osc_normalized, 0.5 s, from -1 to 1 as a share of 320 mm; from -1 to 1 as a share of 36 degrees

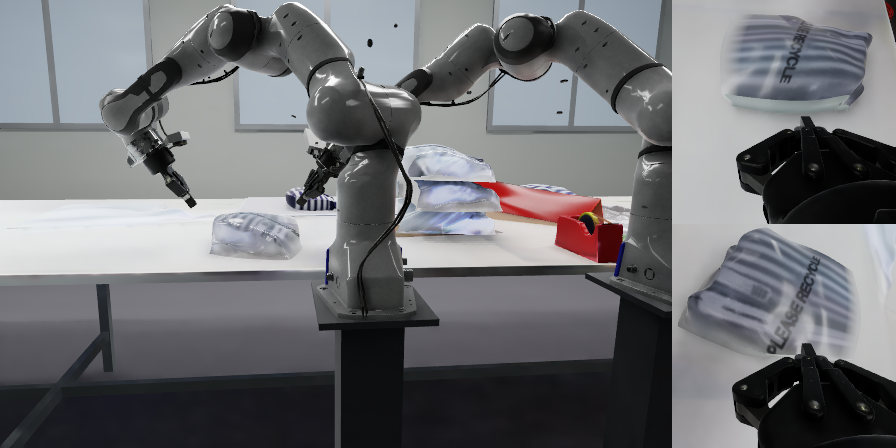R 477 403 120, 23 58 -78, 95 4 31, 0. L 490 705 118, 1 -58 -82, -100 -2 1, 0. Camera -928 453 323, 98 -10 -19, -10 -99 0

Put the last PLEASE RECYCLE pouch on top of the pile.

[0.018, -0.074, -0.111, -0.002, 0.000, 0.059, 1.00, -0.019, -0.072, -0.109, -0.007, -0.007, 0.043, 1.00]
